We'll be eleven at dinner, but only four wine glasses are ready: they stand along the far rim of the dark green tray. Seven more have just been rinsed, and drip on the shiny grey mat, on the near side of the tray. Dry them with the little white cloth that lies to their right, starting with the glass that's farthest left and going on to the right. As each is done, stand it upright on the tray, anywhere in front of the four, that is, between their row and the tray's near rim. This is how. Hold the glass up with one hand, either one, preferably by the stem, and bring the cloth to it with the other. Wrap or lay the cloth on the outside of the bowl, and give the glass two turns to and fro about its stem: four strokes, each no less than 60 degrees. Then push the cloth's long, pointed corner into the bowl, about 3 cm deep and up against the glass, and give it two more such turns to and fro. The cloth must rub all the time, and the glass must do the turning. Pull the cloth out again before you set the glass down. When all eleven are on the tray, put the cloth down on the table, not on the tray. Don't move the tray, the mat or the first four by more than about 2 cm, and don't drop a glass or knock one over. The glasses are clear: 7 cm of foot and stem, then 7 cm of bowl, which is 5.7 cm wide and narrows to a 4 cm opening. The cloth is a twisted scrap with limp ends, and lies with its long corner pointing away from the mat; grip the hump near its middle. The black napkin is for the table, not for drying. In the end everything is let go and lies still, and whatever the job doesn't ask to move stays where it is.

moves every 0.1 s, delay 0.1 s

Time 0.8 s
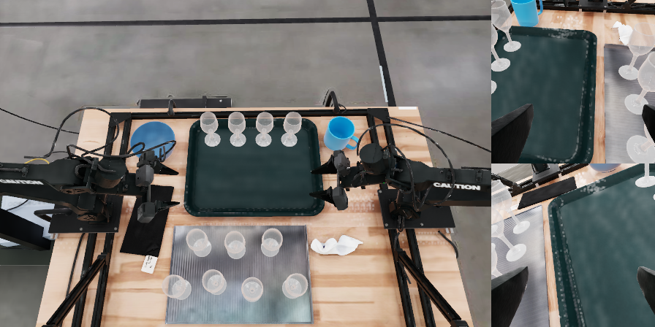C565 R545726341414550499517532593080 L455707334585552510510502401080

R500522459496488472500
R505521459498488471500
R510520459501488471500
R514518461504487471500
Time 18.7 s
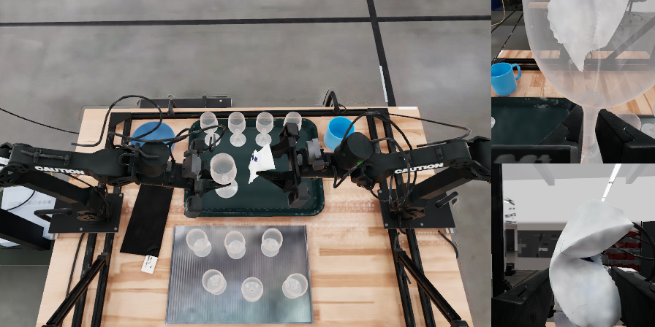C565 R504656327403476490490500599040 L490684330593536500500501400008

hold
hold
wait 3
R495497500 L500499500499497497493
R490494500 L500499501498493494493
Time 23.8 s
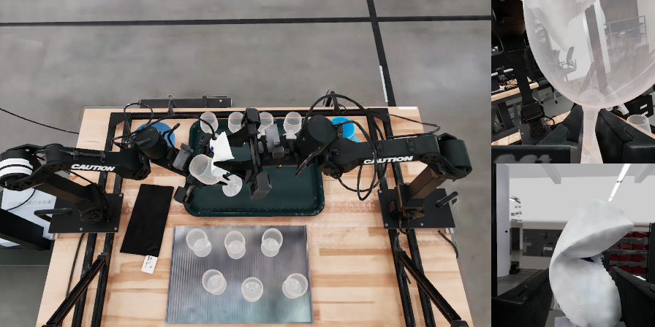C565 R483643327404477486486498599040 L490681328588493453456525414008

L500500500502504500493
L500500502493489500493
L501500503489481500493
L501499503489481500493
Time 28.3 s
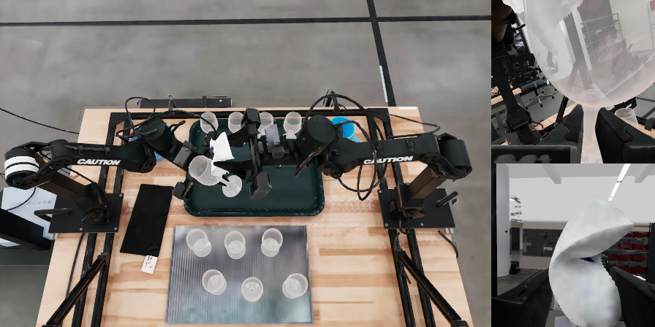C565 R483643327404477486486498599040 L489681327582495444448531421008

L501500503489481501493
L500500503489482500493
L500501503488482500493
L500500503489481500493
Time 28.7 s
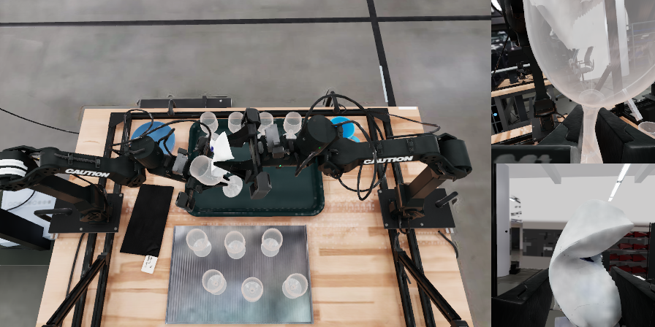C565 R483643327404477486486498599040 L490681328595489471473516405008

L500500503489481500493
L500500503489482500493
L500502503489481501493
L500501503489481501493
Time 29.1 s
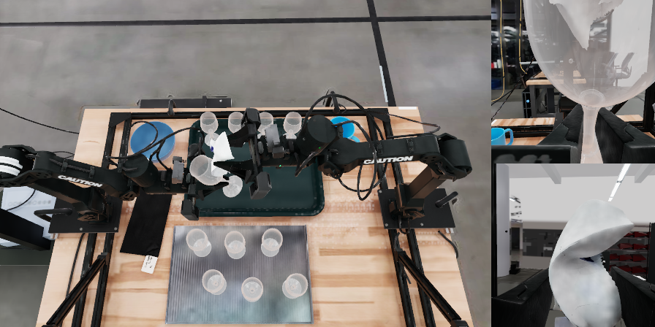C565 R483643327404477486486498599040 L490681329599486498499502400008

L499500504489481500493
L499501503489482500493
L499501503489481501493
L499501502489481501493
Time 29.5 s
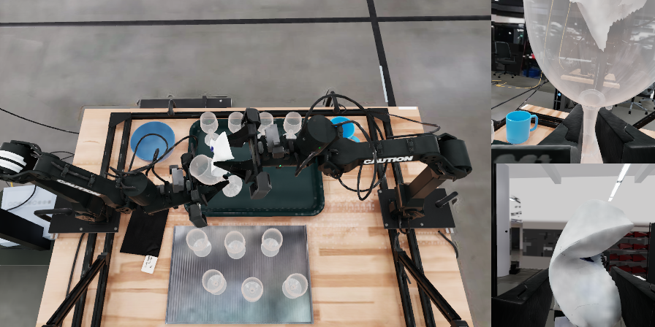C565 R483643327404477486486498599040 L489681330596488526525489404008

L499501503489482500493
L499501503490482500493
L499501502490481500493
L499501501494488501493
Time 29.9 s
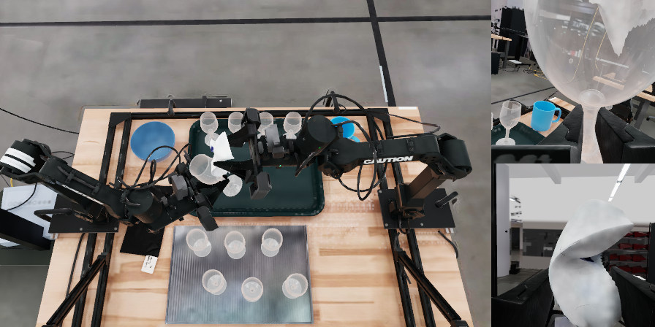C565 R483643327404477486486498599040 L489682331588493548545477414008

L499500501498496500493
hold
hold
hold
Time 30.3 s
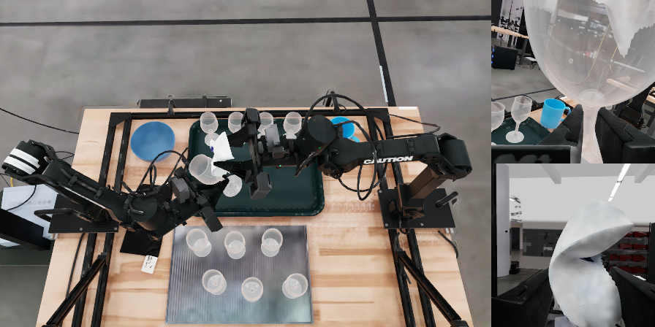C565 R483643327404477486486498599040 L488682331582495557554472420008

hold
R498495499 L500501500500500499493
R496489500 L500501500500500496493
R495486499 L500500500500500495493
R495486499 L499500500500500495493
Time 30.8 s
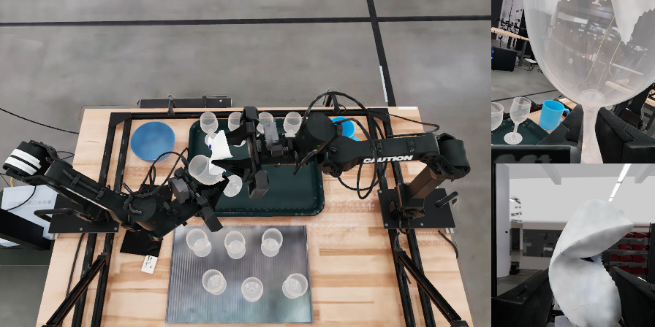C565 R482641326404477486486498599040 L488682331582493557553471420008

R495486500 L500500500499500495493
R494487499 L500500500500500495493
R495487499 L500500500500500495493
R494489500 L499500501500499495493
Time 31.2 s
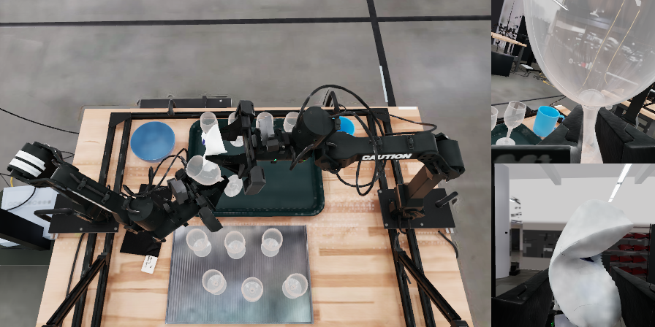C565 R480635326404477486486498599040 L488682331581487557550467420008

R492489500 L500501500500500495493
R490489499 L499500500500500494493
R490488500 L499500500500500494493
R491488501 L500500500500500494493
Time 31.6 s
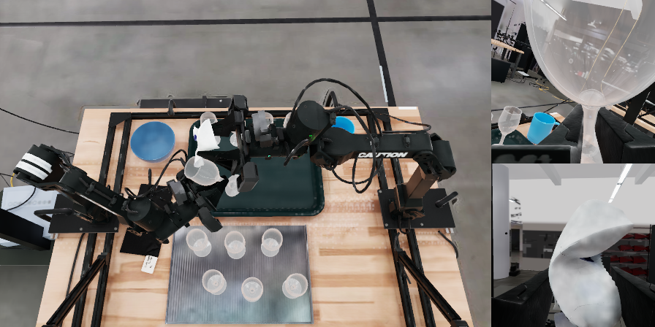C565 R477631326404477486486498599040 L488682331580481557548463420008

R491489501 L500500500500500495493
R494493500 L500500500500500497493
R495502500
R495511500
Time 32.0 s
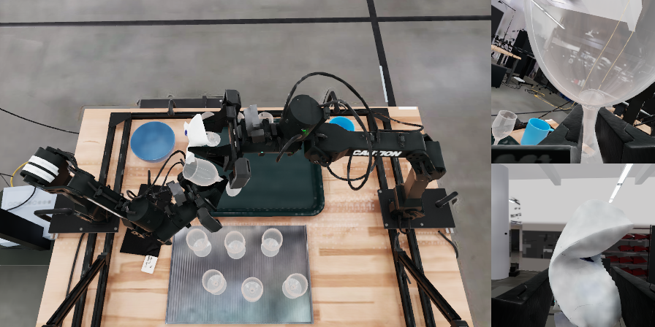C565 R474627326404477486486498599040 L488681331579476557546460420008

R494515500
R494516500
R495514501
R497515499
